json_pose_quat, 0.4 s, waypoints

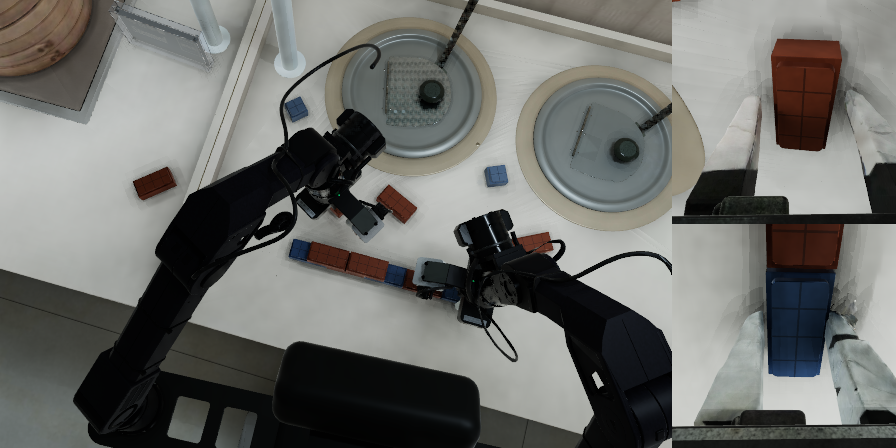R 262 -154 17, 0 14 -99, 100 -6 0, 32. L 380 87 19, 11 -7 -99, -82 56 -13, 48. Camera 121 28 967, 22 4 -97, 20 -98 0
{"right": {"position": [0.262, -0.154, 0.017], "rotation": [0.049, -0.725, -0.685, -0.049], "gripper": 0.032}, "left": {"position": [0.380, 0.087, 0.019], "rotation": [0.032, -0.465, 0.883, -0.055], "gripper": 0.048}}

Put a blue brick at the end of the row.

{"right": {"position": [0.263, -0.153, 0.016], "rotation": [0.047, -0.727, -0.683, -0.047], "gripper": 0.022}, "left": {"position": [0.379, 0.087, 0.016], "rotation": [0.031, -0.465, 0.883, -0.054], "gripper": 0.045}}
